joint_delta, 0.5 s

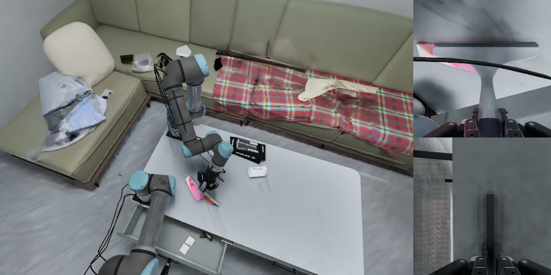R joints 14 -18 72 -56 -77 -89, 276 -574 57, 0 100 -3, 1 3 100, 11. L joints 41 -82 118 -144 -121 58, 347 -166 360, -22 -54 -81, 92 -38 0, 28. Camera 463 -425 1453, -16 46 -87, 94 33 0

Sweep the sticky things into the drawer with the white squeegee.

R500500500500500500489 L431485550358589268472
